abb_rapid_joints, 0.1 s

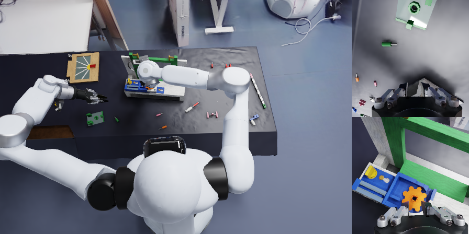R joints 28 78 -64 84 153 -28 70, 550 85 138, 34 8 -94, 25 -97 1, 25. L joints 127 32 -56 -69 100 1 -65, 494 336 108, 9 -66 -74, 88 41 -25, 27. Camera -28 -21 1167, 34 -2 -94, -9 -100 -1
T_ROB_R: MoveAbsJ [27.7,78.1,-63.6,84.3,153.3,-28.3,70.0], vmax, fine, tool0;
T_ROB_R: g_MoveTo 25.0;
T_ROB_L: MoveAbsJ [126.9,31.6,-55.9,-68.9,100.2,1.3,-65.5], vmax, fine, tool0;
T_ROB_L: g_MoveTo 26.9;

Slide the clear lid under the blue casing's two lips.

T_ROB_R: g_MoveTo 25.1;
T_ROB_L: MoveAbsJ [124.8,29.2,-54.0,-71.0,106.1,5.3,-63.8], vmax, fine, tool0;
T_ROB_L: g_MoveTo 27.5;
